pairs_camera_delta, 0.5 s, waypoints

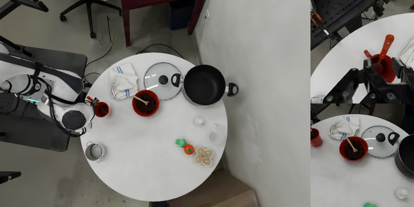R -342 13 870, -23 -13 97, 72 -69 8, 38. Camera 1026, -1 -14 -99

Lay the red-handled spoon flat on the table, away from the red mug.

position x=+6 y=-7 z=+0 rotation rx=+6.7 ry=-6.8 rz=+1.1
